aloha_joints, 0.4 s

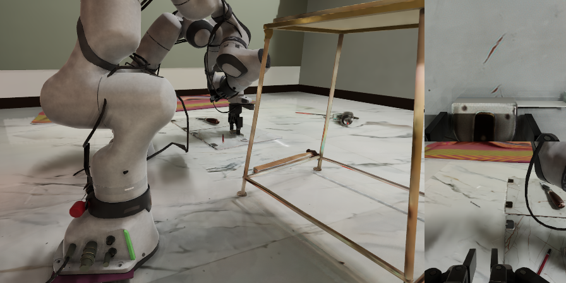R joints 75 18 -33 -117 87 120 -124, 348 278 256, -30 81 -50, 94 35 0, 20. L joints -23 41 45 -118 -46 139 45, 531 530 20, 0 -1 -100, 13 -99 1, 82. Camera 82 -837 431, 21 93 -31, 97 -22 0
[-0.396, 0.717, 0.794, -2.057, -0.802, 2.428, 0.780, 0.93, 1.306, 0.317, -0.570, -2.037, 1.525, 2.090, -2.166, 0.23]

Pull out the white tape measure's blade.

[-0.431, 0.682, 0.837, -2.072, -0.770, 2.404, 0.762, 0.92, 1.306, 0.317, -0.570, -2.037, 1.525, 2.090, -2.165, 0.22]
